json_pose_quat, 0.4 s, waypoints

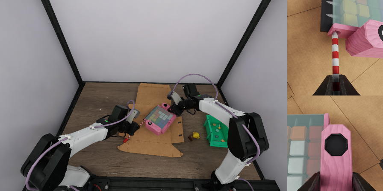R 401 -120 118, 37 51 -78, 79 -61 -2, 30. L 280 79 97, 37 -61 -70, -58 -74 34, 6. Camera -130 48 804, 68 0 -73, 2 -100 1
{"right": {"position": [0.401, -0.120, 0.118], "rotation": [0.155, -0.848, -0.412, -0.296], "gripper": 0.030}, "left": {"position": [0.280, 0.079, 0.097], "rotation": [0.267, 0.890, -0.239, 0.282], "gripper": 0.006}}

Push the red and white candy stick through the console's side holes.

{"right": {"position": [0.394, -0.106, 0.118], "rotation": [0.159, -0.842, -0.424, -0.293], "gripper": 0.000}, "left": {"position": [0.281, 0.079, 0.097], "rotation": [0.267, 0.890, -0.238, 0.282], "gripper": 0.000}}
